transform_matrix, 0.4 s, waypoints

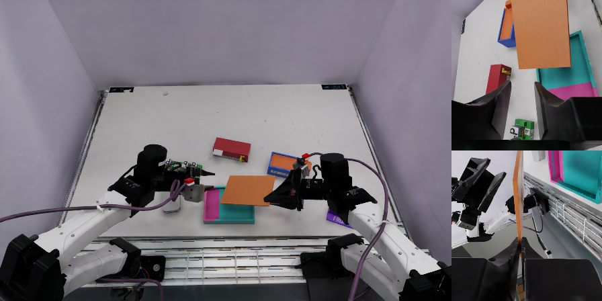R 148 -104 170, 22 91 -35, -26 -29 -92, 3. L 207 60 170, 12 -94 -33, -82 10 -56, 34. Camera -172 7 881, 56 1 -83, -2 -100 -2
right matrix: 0.941 -0.260 0.218 0.148 -0.291 -0.289 0.912 -0.104 -0.174 -0.921 -0.348 0.170; gripper: 0.003
left matrix: -0.559 -0.821 0.116 0.207 -0.338 0.098 -0.936 0.060 0.757 -0.562 -0.333 0.170; gripper: 0.034

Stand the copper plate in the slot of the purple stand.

right matrix: 0.751 -0.497 0.434 0.140 -0.498 0.005 0.867 -0.127 -0.433 -0.868 -0.244 0.272; gripper: 0.000
left matrix: -0.912 -0.411 -0.006 0.201 -0.002 0.019 -1.000 0.056 0.411 -0.911 -0.018 0.229; gripper: 0.035
